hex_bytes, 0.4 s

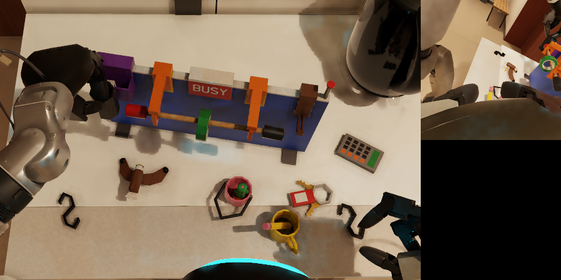R 218 684 162, -95 32 3, -12 -44 89, 25, tips -30 67 126, -27 99 122, -56 44 54. L -144 673 349, 26 96 -3, 10 0 99, 2, tips 5 83 126, 1 90 130, 43 41 59. Camera 871, 2 92 40, 100 -2 0

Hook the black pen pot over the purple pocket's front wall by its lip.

800800800800800800ACC8008008008008008008008008008027FD818800800800FFF800800800800800800800800800
